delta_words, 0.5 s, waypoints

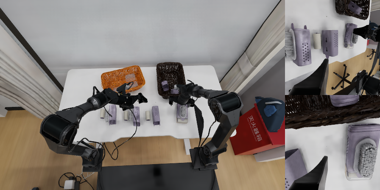R 249 911 454, 2 100 10, 99 -1 -13, 99. L -14 782 397, 67 71 21, 73 -69 3, 99. Camera 1014, 1 87 50, 100 -1 0

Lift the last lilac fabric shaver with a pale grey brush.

R right 40 up 8 away 12 tipaway 3 cw 1 open 1 L right 0 tipaway 0 open 1
